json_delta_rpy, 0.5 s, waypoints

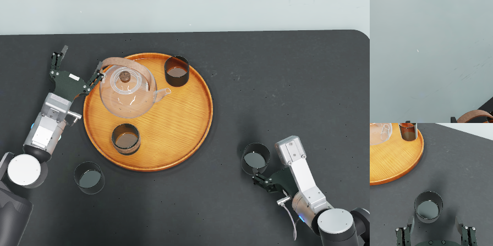R 412 -187 96, 68 28 -67, 41 -91 3, 70. L 602 231 228, 95 -32 3, -28 -88 -38, 70. Camera 91 5 1083, 39 0 -92, 1 -100 0

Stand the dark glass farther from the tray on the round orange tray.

{"right": {"position": {"x": -15.1, "y": 3.8, "z": -7.2}, "rotation": {"roll": 0.4, "pitch": 3.1, "yaw": 0.0}}}
